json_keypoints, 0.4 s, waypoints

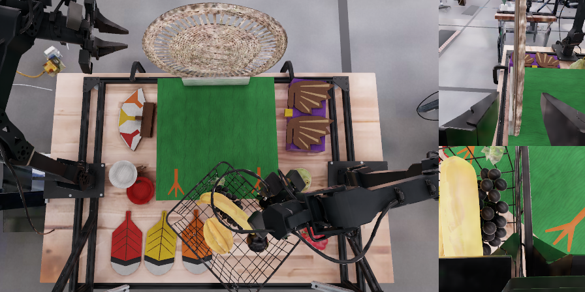R -52 -113 248, 6 47 -88, 65 -68 -33, 2. L 336 225 352, 0 -95 -31, -100 -1 3, 32. Camera -2 -3 920, 13 -1 -99, 0 -100 1
{"right": {"points": [-58.5, -169.7, 353.3, -58.9, -105.2, 251.5, -44.5, -120.2, 244.4]}, "left": {"points": [336.6, 338.9, 389.4, 310.4, 224.6, 353.1, 362.0, 224.9, 351.7]}}

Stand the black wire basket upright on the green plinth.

{"right": {"points": [-2.0, -134.1, 349.1, 40.0, -92.0, 244.4, 43.3, -111.2, 239.9]}, "left": {"points": [336.5, 339.0, 389.5, 310.2, 224.7, 353.1, 361.8, 224.9, 351.7]}}
